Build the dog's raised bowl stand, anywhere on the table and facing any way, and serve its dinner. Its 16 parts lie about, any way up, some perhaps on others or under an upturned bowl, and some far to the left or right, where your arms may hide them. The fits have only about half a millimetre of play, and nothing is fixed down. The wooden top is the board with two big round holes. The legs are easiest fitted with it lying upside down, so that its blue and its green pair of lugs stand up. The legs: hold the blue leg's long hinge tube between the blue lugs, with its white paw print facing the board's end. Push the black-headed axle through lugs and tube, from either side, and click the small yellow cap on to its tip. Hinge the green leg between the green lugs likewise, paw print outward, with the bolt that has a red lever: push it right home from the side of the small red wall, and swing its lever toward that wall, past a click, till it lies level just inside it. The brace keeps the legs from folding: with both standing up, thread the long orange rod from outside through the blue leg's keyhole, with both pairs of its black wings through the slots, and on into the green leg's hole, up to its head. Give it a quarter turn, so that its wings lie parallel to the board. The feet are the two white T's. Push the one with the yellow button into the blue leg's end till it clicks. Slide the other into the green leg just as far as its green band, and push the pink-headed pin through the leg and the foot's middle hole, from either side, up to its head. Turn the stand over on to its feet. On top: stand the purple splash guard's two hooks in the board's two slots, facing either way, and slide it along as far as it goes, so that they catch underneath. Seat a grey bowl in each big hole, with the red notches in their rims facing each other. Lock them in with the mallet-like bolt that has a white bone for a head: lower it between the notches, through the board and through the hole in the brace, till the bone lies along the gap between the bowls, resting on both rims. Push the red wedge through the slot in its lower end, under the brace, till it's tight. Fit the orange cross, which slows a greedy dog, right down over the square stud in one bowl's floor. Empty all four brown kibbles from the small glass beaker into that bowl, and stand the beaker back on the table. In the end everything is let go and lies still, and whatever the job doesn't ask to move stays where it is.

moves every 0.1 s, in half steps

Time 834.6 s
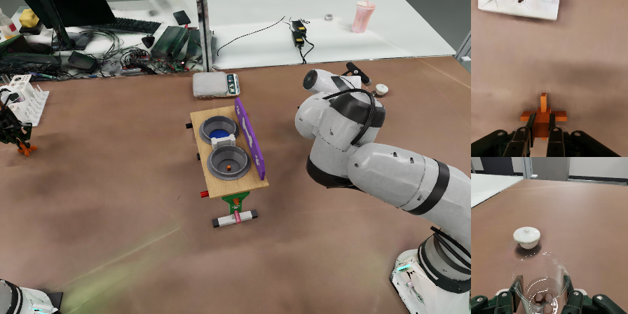C552 R636705486580550532538499407052e560625359 L311709428500600499596500528018e347569341

R499504502
R499504502
R499504502
R499504502
hold
R499476502 L500474500
R499448502 L500446500
R490404493498500503490 L489404491500506500490
R484362485495498504490 L483364479500512500490
R477348473493498507490 L485366457498514499490
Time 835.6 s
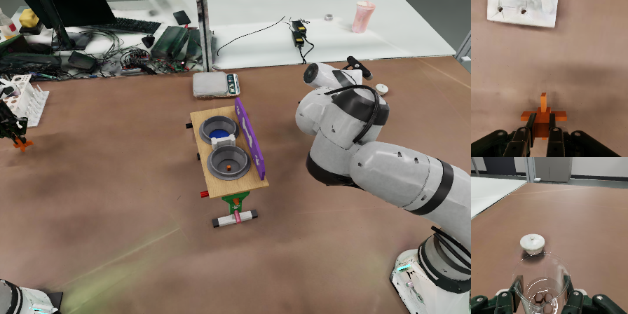C552 R634697487579551534539501408052e560620357 L310700429501600500597499525018e348566337

R472356460490498508490 L490384438497516501490
R470374451489500509490e490402438 L500412423497516501490
R480408458489502505490e493434452 L504446433496512502490
R480412461491500503490 L529458438496514502490
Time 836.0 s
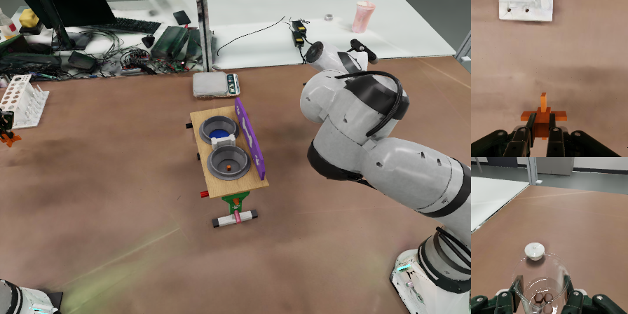C552 R628681482575557533540500409052e558607350 L310688422502600500598498518018e350559328

R478412461492500504490 L551462445495516504490
R473402461491500506490 L570458448497518505490
R478414468492500504490 L558460459497514505490
R474410466492500509490 L563456460498516506490
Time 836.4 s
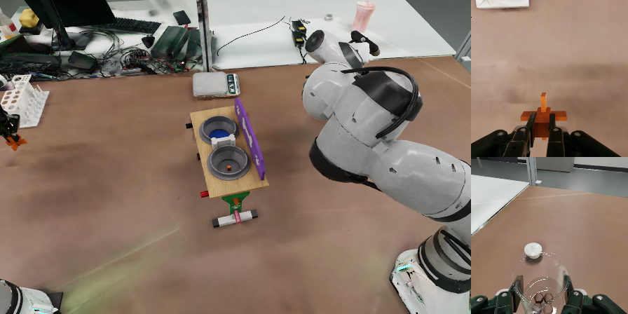C552 R624673478574559533541499409052e558601344 L318686417503600499599497511018e353555322

R471408464492498509490 L564456458498516506490
R469398460491498511490e511438447 L572454456498520506490
R476412467493498507490 L556460463498516506490
R470410466492498509490 L559458462498518506490
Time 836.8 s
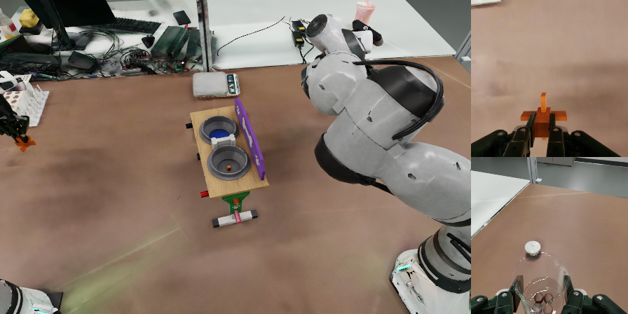C552 R619663473570563532543498410052e559593338 L331683413503600499600497503018e357552315

R467410464493498510490 L561458461498518506490
R462400463492498512490 L571456458498522506490
R469414470493500510490 L555460464498518506490
R466412468493498510490 L558458464500518507490
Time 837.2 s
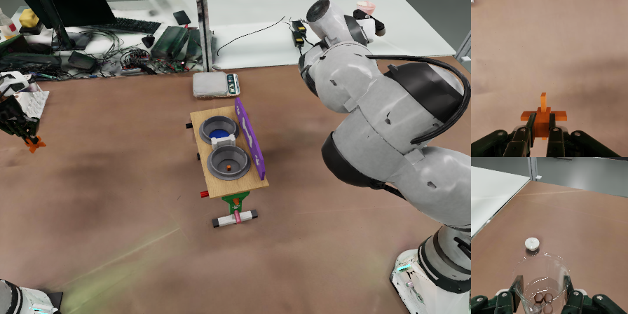C552 R614654469567567531543497410052e561587331 L341680409503600499600497494018e360550309

R464408467493498510490 L560458463499520509490
R461396465493498510490 L571456461497522508490
R468408472494498508490 L554462466497518508490
R464404471494498508490 L555460467498518506490
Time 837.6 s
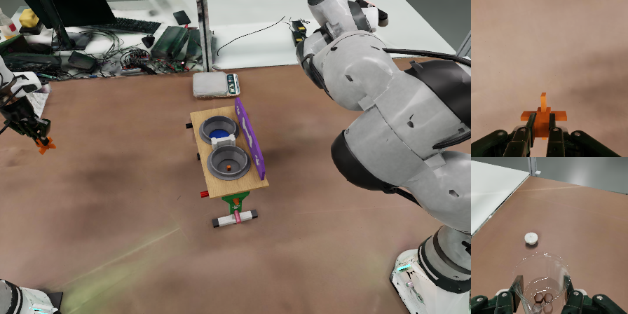C552 R609645464564571529544497410052e563582326 L353677405502600499599498485018e363548303

R461398472494496508490e516470465 L558460467500520507490
R458386470494496508490e517472463 L569458464500522507490
R464398479497496505490 L554460469500518507490
R462406482498498506490 L559458469499520504490
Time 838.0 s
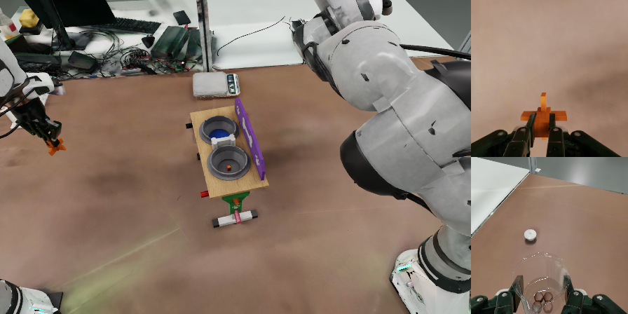C552 R605636459561574528545496411052e565579321 L363675402501600499597499475018e365547298

R465414484498498506490 L561458469499520504490
R465414484498498506490 L573458466499522504490
R469422489 L559462472499518504490
R476432493 L563460470501518503490
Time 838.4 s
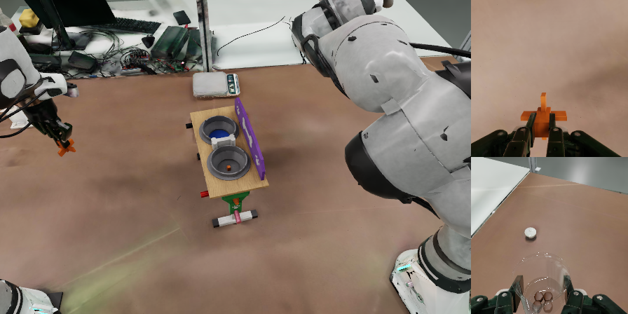C552 R602631457560575528546496411052e566577319 L373672398500600498594500465018e367547294

R482444498 L568460470501518503490
R486450500 L577458467501522503490
R487452501 L561462473501516503490
R487452501 L564460473499518502490
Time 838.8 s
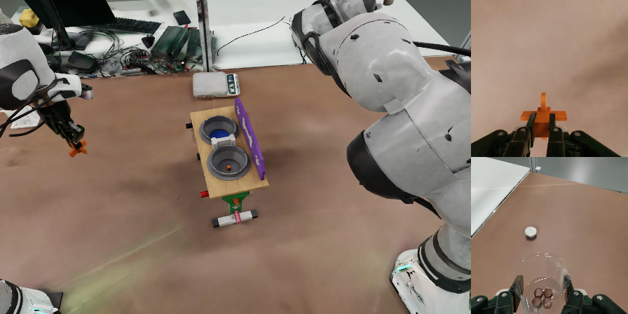C552 R601629456559576528546496411052e566577318 L384669395499600499590500455018e368547290

R489456502 L566460472500518500490
R492470502 L578458470500522500490
R494488501 L560462475501518503490
L564460475501518503490
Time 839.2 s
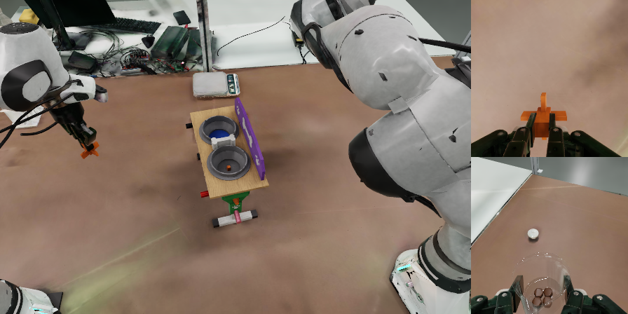C552 R600624457559576528546497411052e567576318 L395667392499600498584500446018e369547287

R498506499 L567458475501518503490
R500506500 L579456475499522502490
R500506500 L563458481499516502490
R500506500 L566454484499518502490
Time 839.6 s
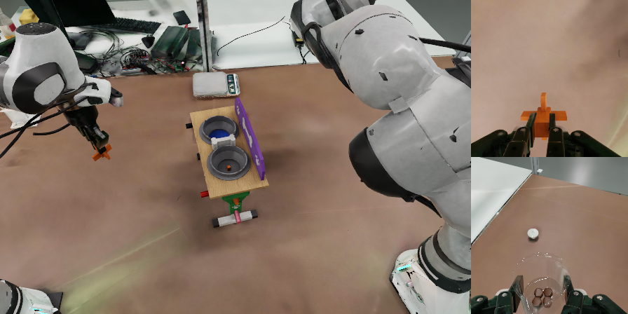C552 R600624457559576528546497411052e567576318 L406665388499600498579500438018e370547285

R500506500 L572454485500518500490
R500506500 L583452483500522500490
R500504500 L567456486499516502490
L569456486499518502490
